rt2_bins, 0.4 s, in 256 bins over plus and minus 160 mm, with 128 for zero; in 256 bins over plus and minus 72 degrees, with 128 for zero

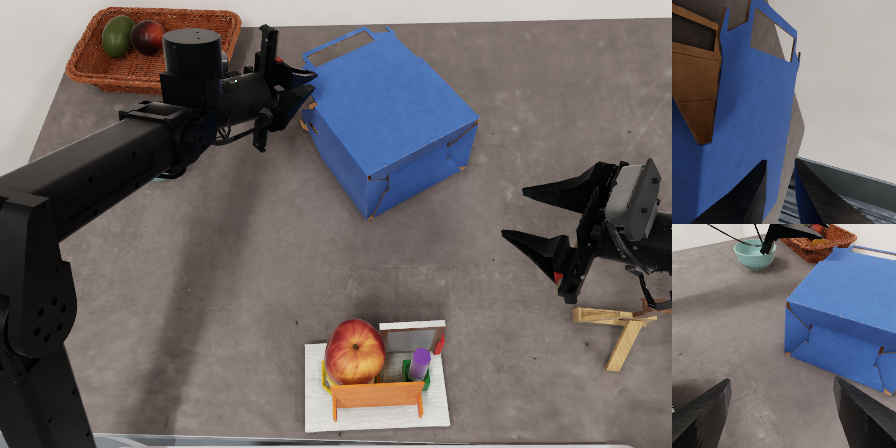R 299 -180 200, 49 78 -39, 85 -53 0, 59. L 534 70 180, 61 -69 -37, 31 -23 92, 15. Camera -1 1 710, 50 5 -87, 0 -100 -5

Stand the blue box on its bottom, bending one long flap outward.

0 128 128 130 129 128 129 82 140 152 70 116 115 131 186
